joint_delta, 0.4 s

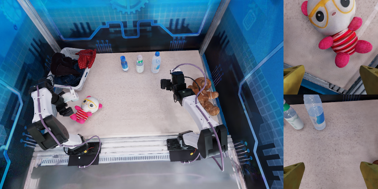R joints 12 70 49 -20 8 10, 354 -249 175, 76 3 -65, 0 -100 -4, 86. L joints 27 83 68 -75 11 87, 230 385 139, 8 -16 -98, -87 -49 1, 84. Camera -144 -49 978, 46 -1 -89, -5 -100 -1

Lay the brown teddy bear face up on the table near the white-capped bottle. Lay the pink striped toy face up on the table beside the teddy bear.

R396429566245438466499 L516521450496439578501
